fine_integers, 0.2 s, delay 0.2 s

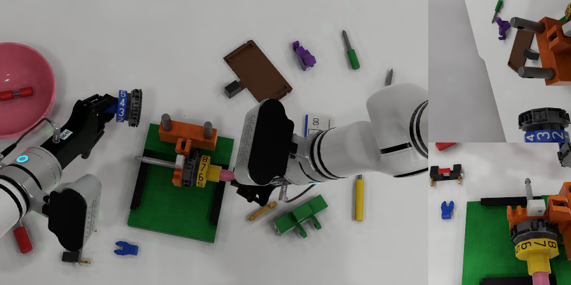R 351 -50 71, 14 47 -87, 96 -29 0, 14. L 454 128 110, 68 -50 -53, -48 24 -84, 22. Camera 102 9 1035, 30 -3 -95, -9 -100 0
35143,-4990,7086,-22319,-16581,-5820,1450,45404,12782,11018,-12094,21317,-12341,2161

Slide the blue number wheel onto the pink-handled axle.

35147,-5011,7074,-22316,-16561,-5824,0,41875,15262,9124,-12528,22274,-14054,0
